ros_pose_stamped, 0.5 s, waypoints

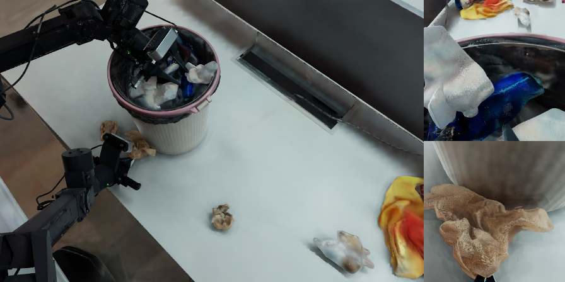R 371 59 13, 76 22 -61, 28 -96 1, 0. L 555 36 236, 33 -83 -45, -94 -33 -8, 33. Camera 269 -379 866, 32 35 -88, 74 -67 0
right_pose: {position: {x: 0.3708, y: 0.0591, z: 0.0127}, orientation: {x: -0.889, y: -0.128, z: -0.436, w: 0.059}}
right_gripper: {position: 0.0000}
left_pose: {position: {x: 0.5547, y: 0.0357, z: 0.2355}, orientation: {x: 0.683, y: -0.509, z: 0.447, w: 0.274}}
left_gripper: {position: 0.0327}

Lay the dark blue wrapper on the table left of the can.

right_pose: {position: {x: 0.3630, y: 0.0595, z: 0.0325}, orientation: {x: -0.887, y: -0.132, z: -0.439, w: 0.060}}
left_pose: {position: {x: 0.5556, y: 0.0351, z: 0.2351}, orientation: {x: 0.688, y: -0.504, z: 0.446, w: 0.272}}
left_gripper: {position: 0.0000}
